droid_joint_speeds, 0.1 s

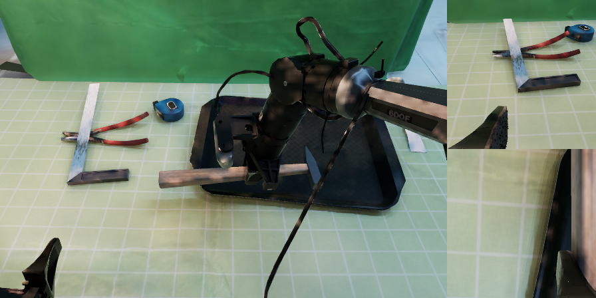R joints 33 117 -93 10 60 -68, 359 -28 75, 5 20 -98, 99 11 8, 23. L joints -1 0 2 -5 17 6, 181 292 144, 97 -4 -25, -5 -100 -4, 100. Camera 13 24 528, 66 0 -75, 2 -100 2

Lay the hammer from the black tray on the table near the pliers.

[0.36, 0.10, -0.16, -0.11, 0.01, 0.45, 1.00, 0.00, 0.00, 0.00, 0.00, 0.00, 0.00, 0.00]
